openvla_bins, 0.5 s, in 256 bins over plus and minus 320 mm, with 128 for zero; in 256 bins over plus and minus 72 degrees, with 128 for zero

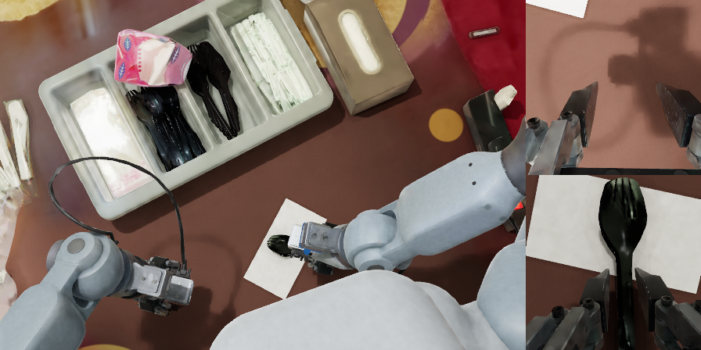R 86 147 1411, -29 14 95, 21 -96 20, 23. L -145 212 1321, 36 27 89, -22 95 -20, 48. Camera 1449, 0 -21 -98

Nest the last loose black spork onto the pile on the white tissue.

128 124 108 128 129 128 161 128 128 128 128 128 128 125
